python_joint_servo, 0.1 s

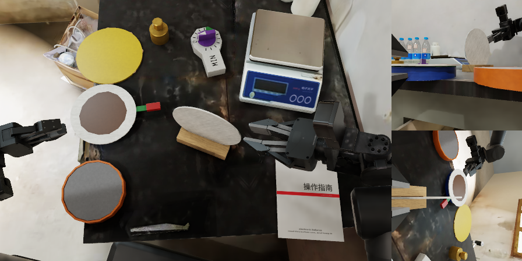R joints -4 -35 6 -119 -12 31 70, 388 -113 139, 12 89 -44, 99 -14 -1, 25. L joints 7 50 0 -68 -93 -61 61, 336 334 25, 55 -83 0, 0 0 -100, 22. Camera 155 -53 719, 35 9 -93, 25 -97 0
right.servo_j([-0.067, -0.603, 0.113, -2.079, -0.204, 0.537, 1.229])
right.gripper.move(0.025)
left.servo_j([0.119, 0.869, 0.007, -1.185, -1.626, -1.072, 1.059])
left.gripper.move(0.022)

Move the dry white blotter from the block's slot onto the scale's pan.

right.servo_j([-0.092, -0.570, 0.172, -2.065, -0.171, 0.543, 1.198])
right.gripper.move(0.026)
